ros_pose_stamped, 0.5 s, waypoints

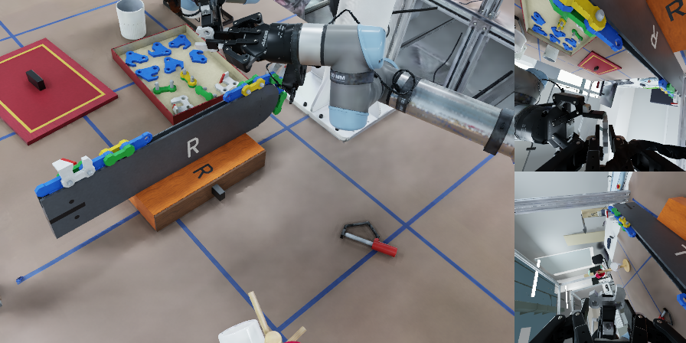R 422 -47 345, 57 80 -18, -31 0 -95, 64. L 422 -37 341, 55 -82 -18, 78 58 -25, 19. Camera 936 621 904, -47 -46 -75, -75 66 7
right_pose: {position: {x: 0.4218, y: -0.0469, z: 0.3447}, orientation: {x: -0.698, y: 0.324, z: -0.117, w: 0.628}}
right_gripper: {position: 0.0638}
left_pose: {position: {x: 0.4218, y: -0.0371, z: 0.3408}, orientation: {x: 0.274, y: 0.718, z: -0.370, w: 0.522}}
left_gripper: {position: 0.0194}

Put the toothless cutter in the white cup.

right_pose: {position: {x: 0.4218, y: -0.0472, z: 0.3449}, orientation: {x: -0.698, y: 0.324, z: -0.117, w: 0.628}}
right_gripper: {position: 0.0236}
left_pose: {position: {x: 0.4237, y: -0.0372, z: 0.3411}, orientation: {x: 0.274, y: 0.718, z: -0.371, w: 0.522}}
left_gripper: {position: 0.0000}
